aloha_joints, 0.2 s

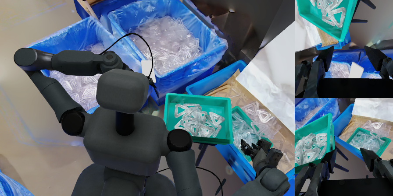R joints -160 69 118 118 78 -32 -51, 169 -524 548, 77 16 -62, -2 -96 -28, 54. L joints 126 38 -119 -133 -25 20 58, 316 -25 596, 24 -52 -82, -39 72 -57, 65. Camera -434 -190 1720, 53 13 -84, 23 -97 0
[2.208, 0.670, -2.069, -2.327, -0.431, 0.347, 1.011, 0.64, -2.793, 1.202, 2.063, 2.053, 1.355, -0.553, -0.884, 0.53]

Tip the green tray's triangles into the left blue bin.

[2.178, 0.834, -2.053, -2.317, -0.374, 0.377, 1.026, 0.59, -2.825, 1.157, 2.104, 2.057, 1.377, -0.596, -0.909, 0.59]
